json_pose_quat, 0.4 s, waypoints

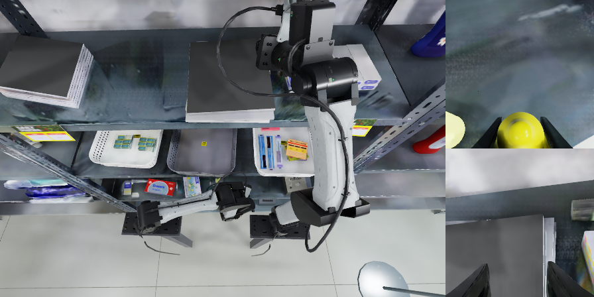R 345 -134 870, 86 26 -43, 18 -96 -22, 43. L 229 -132 40, 74 -30 -60, -38 -93 -1, 27. Camera -125 -44 1241, 46 3 -89, 3 -100 -2
{"right": {"position": [0.345, -0.134, 0.870], "rotation": [0.142, -0.847, -0.018, -0.512], "gripper": 0.043}, "left": {"position": [0.229, -0.132, 0.040], "rotation": [0.082, 0.877, -0.173, 0.441], "gripper": 0.027}}

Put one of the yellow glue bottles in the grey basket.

{"right": {"position": [0.361, -0.138, 0.853], "rotation": [0.120, -0.859, -0.062, -0.494], "gripper": 0.044}, "left": {"gripper": 0.000}}
